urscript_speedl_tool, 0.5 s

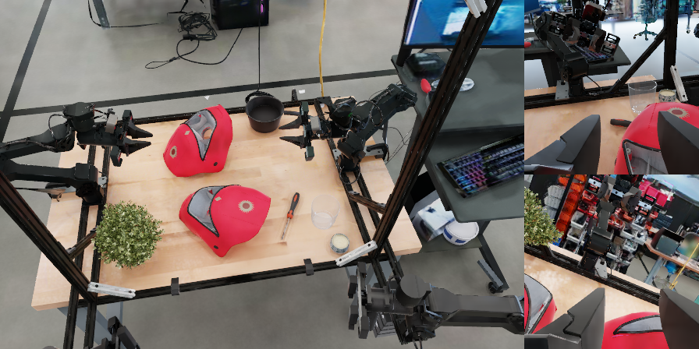R 63 901 874, -99 -2 -10, -9 -43 90, 26. L -337 866 814, 100 6 -2, -3 4 -100, 27. Camera 1172, 0 79 62, 100 0 0

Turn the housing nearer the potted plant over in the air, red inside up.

speedl(in_tool([0.023, -0.035, 0.010, 0.05, 0.03, -0.26]), a=5) # right
rq_move(172) # right
speedl(in_tool([0.015, 0.024, 0.014, -0.17, -0.14, 0.26]), a=5) # left
rq_move(172) # left
